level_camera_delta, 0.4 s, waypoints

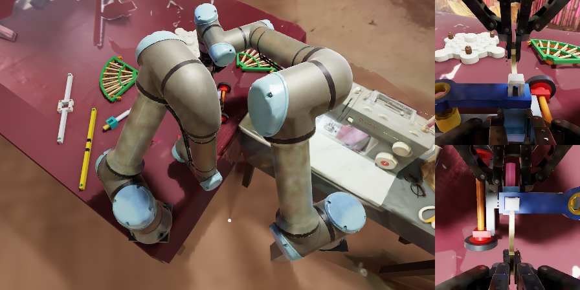R -37 857 796, 1 99 11, -99 0 11, 6. L -45 913 720, 9 50 86, 99 1 -10, 25. Camera 975, -1 88 47, 100 1 0

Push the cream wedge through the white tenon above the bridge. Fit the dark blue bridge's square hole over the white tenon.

R500500494500500500494 L500500500500500500475
